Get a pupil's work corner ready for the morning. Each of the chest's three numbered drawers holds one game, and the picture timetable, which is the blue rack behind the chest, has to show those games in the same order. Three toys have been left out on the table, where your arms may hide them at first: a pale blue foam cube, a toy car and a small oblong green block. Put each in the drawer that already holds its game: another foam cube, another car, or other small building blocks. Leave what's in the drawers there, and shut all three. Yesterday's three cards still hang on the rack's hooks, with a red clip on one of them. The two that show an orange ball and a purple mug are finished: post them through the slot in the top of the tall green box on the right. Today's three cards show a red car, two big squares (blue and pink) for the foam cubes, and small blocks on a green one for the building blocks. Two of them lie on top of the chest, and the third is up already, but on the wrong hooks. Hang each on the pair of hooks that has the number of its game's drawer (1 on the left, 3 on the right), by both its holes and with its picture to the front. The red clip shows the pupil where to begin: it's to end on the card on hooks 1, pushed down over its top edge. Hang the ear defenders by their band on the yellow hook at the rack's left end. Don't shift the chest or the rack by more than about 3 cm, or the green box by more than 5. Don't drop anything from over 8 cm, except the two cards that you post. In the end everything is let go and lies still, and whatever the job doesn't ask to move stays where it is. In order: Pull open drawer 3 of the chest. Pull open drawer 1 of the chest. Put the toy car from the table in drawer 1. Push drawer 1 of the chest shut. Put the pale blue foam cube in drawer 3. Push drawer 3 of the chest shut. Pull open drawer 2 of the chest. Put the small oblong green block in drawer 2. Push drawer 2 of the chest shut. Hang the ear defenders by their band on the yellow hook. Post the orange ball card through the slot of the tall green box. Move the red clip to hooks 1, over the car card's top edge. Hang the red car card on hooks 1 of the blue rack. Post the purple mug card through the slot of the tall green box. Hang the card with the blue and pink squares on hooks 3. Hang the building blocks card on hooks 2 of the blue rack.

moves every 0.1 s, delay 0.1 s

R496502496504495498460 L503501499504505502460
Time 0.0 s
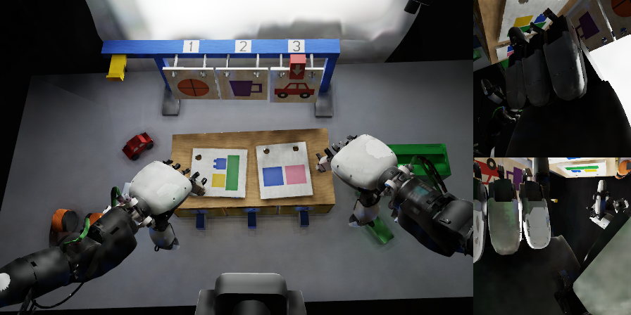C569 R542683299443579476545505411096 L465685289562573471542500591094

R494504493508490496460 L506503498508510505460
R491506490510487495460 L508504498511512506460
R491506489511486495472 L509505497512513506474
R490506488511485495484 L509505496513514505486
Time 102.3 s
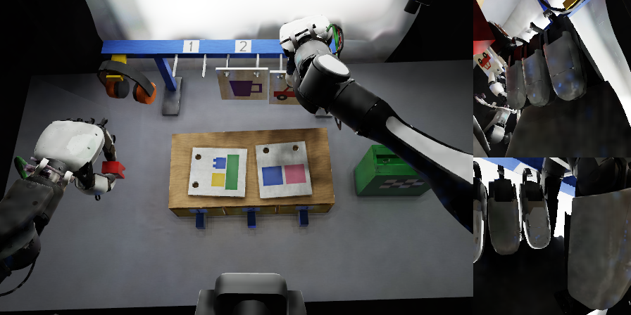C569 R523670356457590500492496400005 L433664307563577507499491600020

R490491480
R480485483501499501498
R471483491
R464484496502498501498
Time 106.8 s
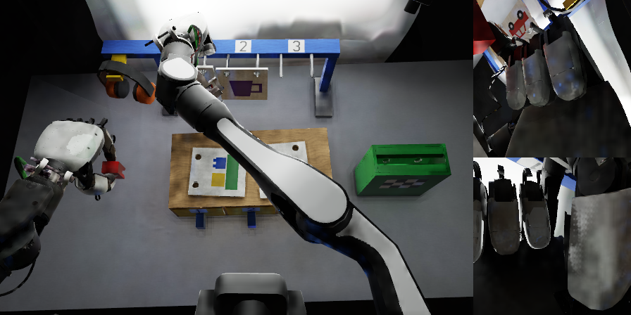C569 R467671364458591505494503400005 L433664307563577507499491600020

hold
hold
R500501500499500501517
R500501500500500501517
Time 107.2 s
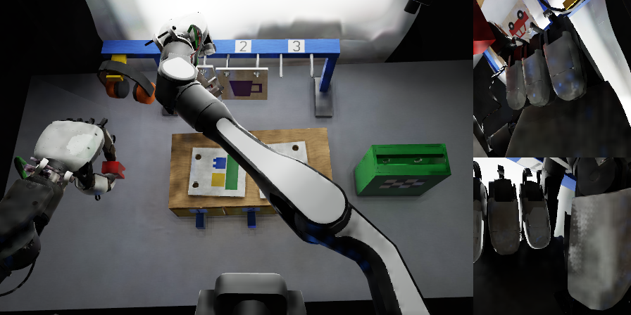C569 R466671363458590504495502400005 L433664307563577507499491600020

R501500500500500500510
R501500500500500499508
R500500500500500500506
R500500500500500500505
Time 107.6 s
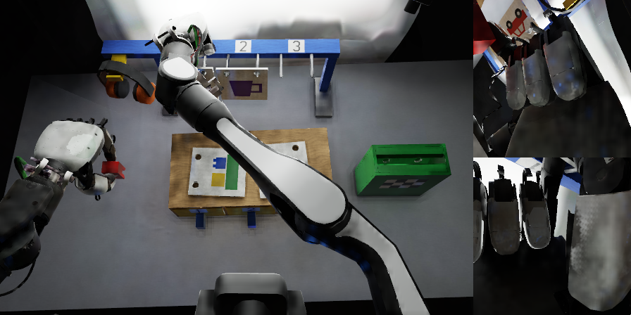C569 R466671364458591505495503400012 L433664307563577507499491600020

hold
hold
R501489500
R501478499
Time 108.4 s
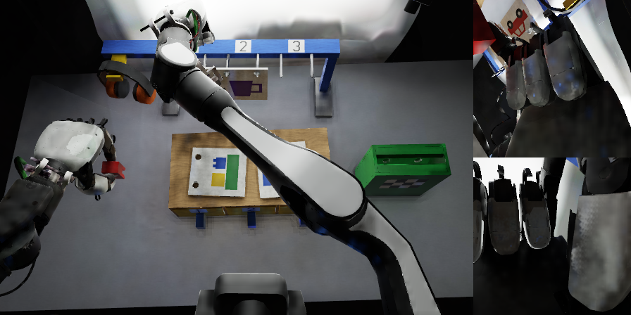C569 R467659363453588504495502400016 L433664307563577507499491600020

R541506499498500510500
R545509497497500509500
R543501498498501510500
R538494499498501512500
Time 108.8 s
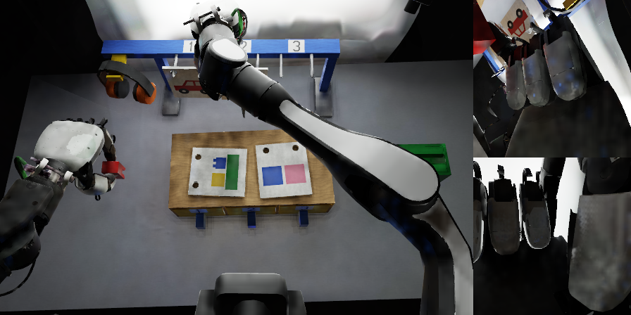C569 R483662362441580502493498400016 L433664307563577507499491600020

R537497497498500511500
R533501495499500511500
R522504495499500507500
R513511497
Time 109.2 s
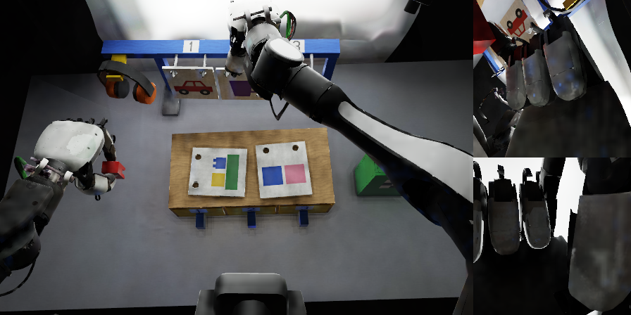C569 R493660361430571502493495400016 L433664307563577507499491600020

R505515498
R498512497
R498511498
R499510500
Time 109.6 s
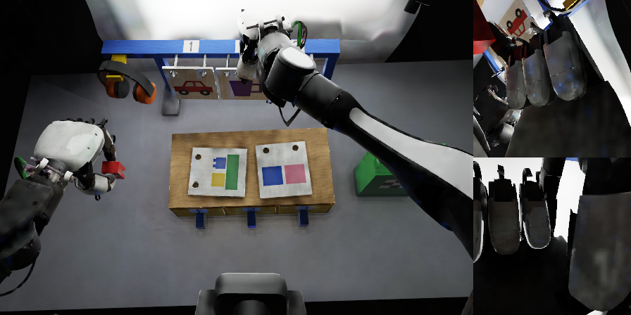C569 R495666361429571501493494400016 L433664307563577507499491600020

R499510501
R499507500
R499506500
R500506501
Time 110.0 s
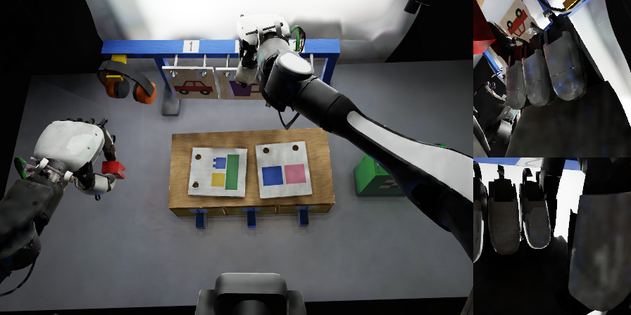C569 R495668360429571501493495400016 L433664307563577507499491600020

R500507501
R500509501
R500507501
R499504500500500500482
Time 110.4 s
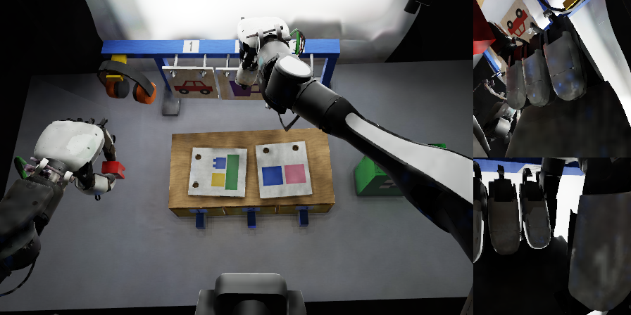C569 R495671361429571501493495400016 L433664307563577507499491600020

R499501500501500501482
R499500500501500500490
hold
hold
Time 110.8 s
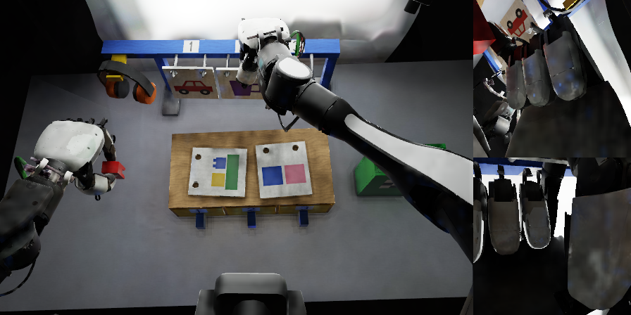C569 R495671361429570502493495400005 L433664307563577507499491600020

hold
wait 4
R500497494
R501494487
R500494481
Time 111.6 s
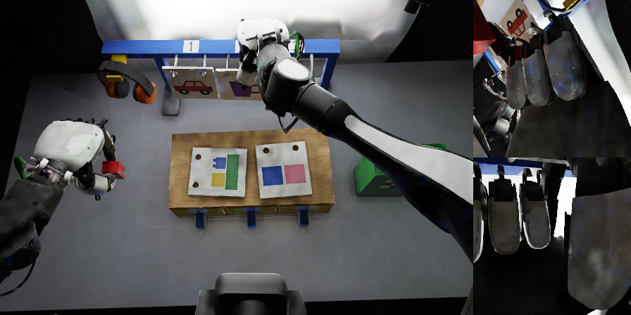C569 R495671360430571502493495400005 L433664307563577507499491600020

R500494480
R509489479
R516484479500500499498
R526480482
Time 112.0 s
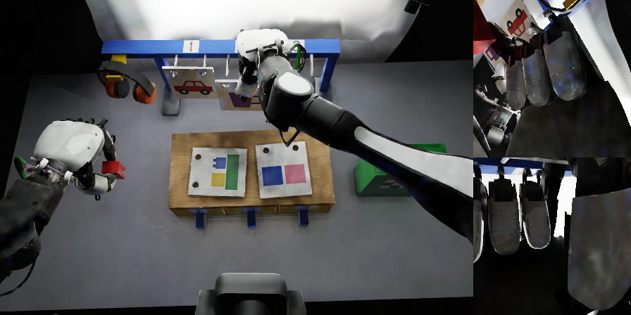C569 R496667350430571501494495400005 L433664307563577507499491600020

R530480485500502499498
R532482485499502499498
R531483485498502499498
R531485484498501499498
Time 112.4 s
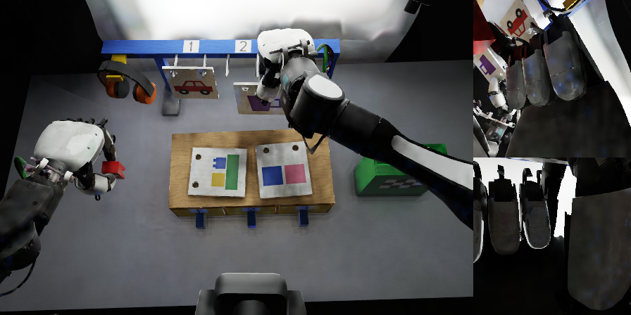C569 R506661345431573501492494400005 L433664307563577507499491600020

R531486483498501499498
R532487482497501499498
R532488482497501499498
R532489482497501500498
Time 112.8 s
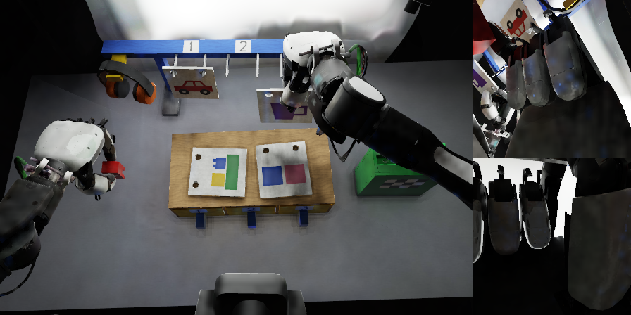C569 R519655337433574498492490401005 L433664307563577507499491600020

R532490482
R532490482497501500498
R532490482497501500498
R532489483497501501498
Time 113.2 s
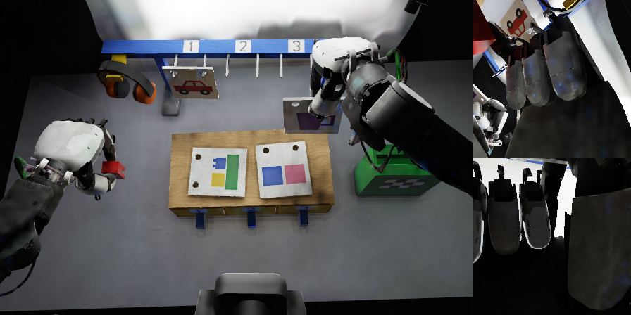C569 R531652330434575494492486401005 L433664307563577507499491600020

R533489483497501501498
R533489485498502501498
R533489486
R534489487498501502498
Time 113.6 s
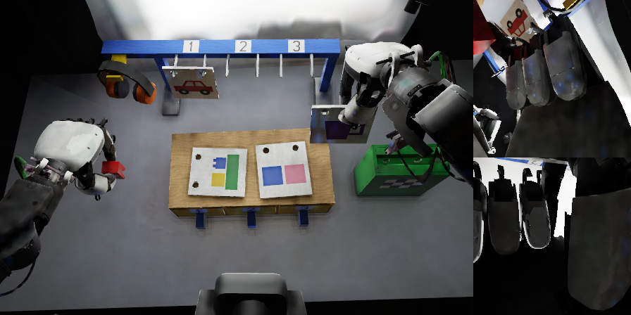C569 R543647323434575492493483402005 L433664307563577507499491600020

R534490488498501502498
R536491491499502503498
R537492492499502503498
R537493492499502504498
